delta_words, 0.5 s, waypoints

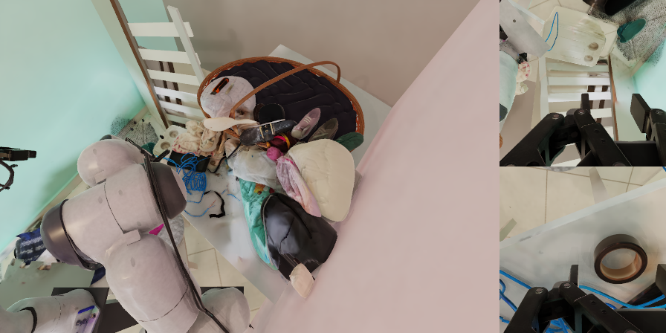R -380 941 414, 22 97 9, -40 0 91, 76. L -642 569 323, 7 88 47, -99 0 15, 45. Camera 975, 0 90 44, 100 0 0

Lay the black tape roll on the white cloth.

R left 2 down 20 away 5 tipaway 0 close 1 L right 0 close 1
